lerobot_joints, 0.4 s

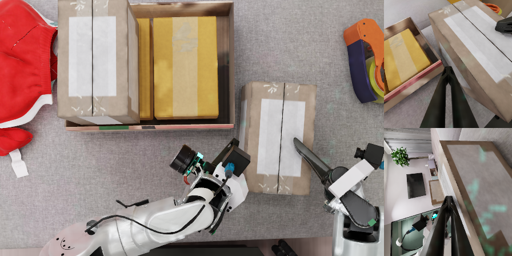R joints -2 -26 -7 -9 102 -21 47, 291 -182 139, 68 63 -38, -30 -23 -93, 0. L joints -41 4 -70 10 -29 38 41, 285 -78 104, 66 -38 -65, -52 -85 -3, 0. Camera 296 10 846, 2 -2 -100, 5 -100 2
{"right_j1.pos": -2.0, "right_j2.pos": -25.8, "right_j3.pos": -7.1, "right_j4.pos": -9.1, "right_j5.pos": 102.0, "right_j6.pos": -20.9, "right_j7.pos": 46.6, "right_grip.pos": 0, "left_j1.pos": -41.3, "left_j2.pos": 3.9, "left_j3.pos": -70.1, "left_j4.pos": 10.1, "left_j5.pos": -29.4, "left_j6.pos": 38.5, "left_j7.pos": 40.7, "left_grip.pos": 0}

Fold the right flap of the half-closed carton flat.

{"right_j1.pos": -0.9, "right_j2.pos": -30.4, "right_j3.pos": -15.2, "right_j4.pos": -1.7, "right_j5.pos": 109.3, "right_j6.pos": -14.9, "right_j7.pos": 54.9, "right_grip.pos": 0, "left_j1.pos": -37.7, "left_j2.pos": 2.1, "left_j3.pos": -65.8, "left_j4.pos": 10.4, "left_j5.pos": -22.7, "left_j6.pos": 35.4, "left_j7.pos": 43.5, "left_grip.pos": 0}
